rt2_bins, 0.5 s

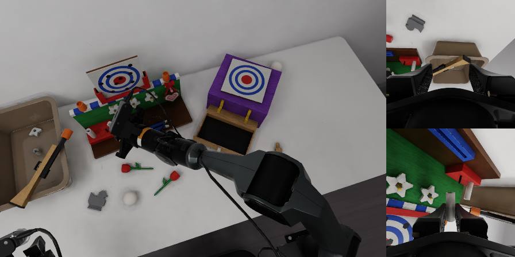R 465 123 117, 66 60 -45, -74 62 -26, 15. L 199 331 209, 61 12 -79, -17 99 2, 55. Camera 130 -7 767, 37 -11 -92, -30 -96 0

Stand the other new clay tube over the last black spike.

0 145 146 121 187 129 113 237 128 128 128 128 128 128 112
